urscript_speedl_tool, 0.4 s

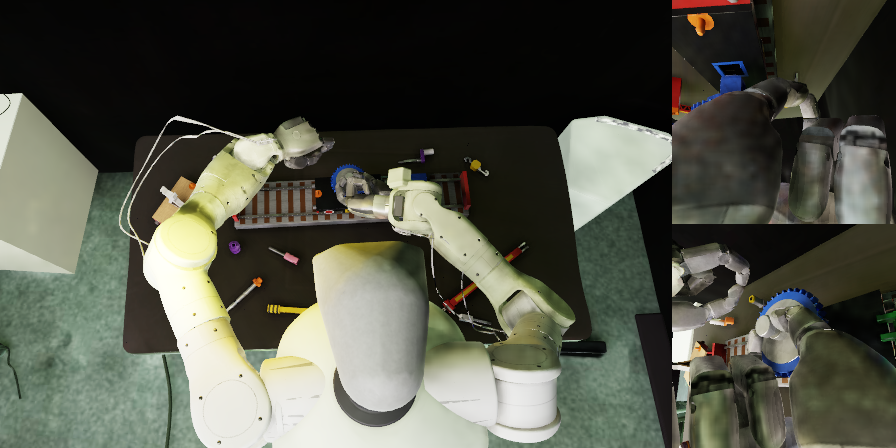R 17 1138 504, -38 34 86, 91 -1 41, 17, tips -29 -84 196, -26 -106 196, -15 -76 99, 4 -80 92, 22 -87 79. L -48 1159 580, 38 91 16, 62 -38 69, 0, tips -26 100 185, -28 105 185, -12 79 97, 5 80 91, 24 86 80. Camera 1301, -1 95 32, 100 1 0

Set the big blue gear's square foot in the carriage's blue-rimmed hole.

speedl(in_tool([-0.015, -0.003, 0.004, 0.00, 0.00, 0.00]), a=5) # right
rq_move(255) # right
set_thumb([0.000, 0.000, 0.000]) # right
set_index([0.000, 0.000, 0.000]) # right
set_middle([0.000, 0.000, 0.000]) # right
set_ring([0.000, 0.000, 0.000]) # right
set_little([0.000, 0.000, 0.000]) # right
speedl(in_tool([0.000, 0.000, 0.000, 0.00, 0.00, 0.00]), a=5) # left
rq_move(255) # left
set_thumb([0.000, 0.000, 0.000]) # left
set_index([0.000, 0.000, 0.000]) # left
set_middle([0.000, 0.000, 0.000]) # left
set_ring([0.000, 0.000, 0.000]) # left
set_little([0.000, 0.000, 0.000]) # left
